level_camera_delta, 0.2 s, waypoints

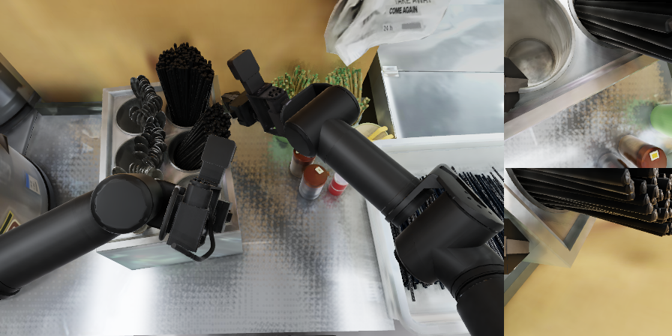R -57 669 502, -57 58 58, 71 -1 71, 0. L -76 663 223, 6 93 35, 95 5 -30, 0. Camera 864, 0 90 43, 100 0 0

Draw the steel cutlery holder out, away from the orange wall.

R500500500500500500500 L499500502500500500500
